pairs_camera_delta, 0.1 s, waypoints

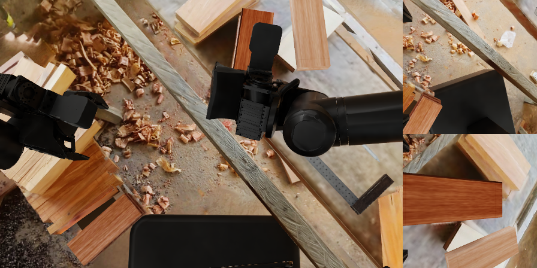R 105 -118 806, 10 -36 93, 99 17 -4, 104. L -218 0 805, 48 34 81, -30 93 -21, 105. Camera 1119, 0 -22 -98

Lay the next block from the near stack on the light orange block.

R: position x=-7 y=+22 z=-66 rotation rx=+1.1 ry=-0.2 rz=-0.2 grip=+1 | L: position x=+0 y=+0 z=+0 rotation rx=+0.1 ry=+0.0 rz=+0.0
